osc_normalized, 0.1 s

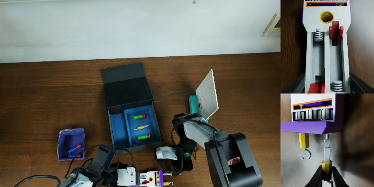R 206 -130 24, -49 25 -83, 86 -1 -51, 10. L 185 38 20, -1 -63 -77, -100 1 1, 44. Camera 60 -7 941, 47 0 -88, -3 -100 -1

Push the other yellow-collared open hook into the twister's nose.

[0.002, 0.029, 0.004, 0.017, -0.001, -0.008, 1.00, -0.002, 0.003, 0.000, 0.005, 0.000, 0.000, 0.42]
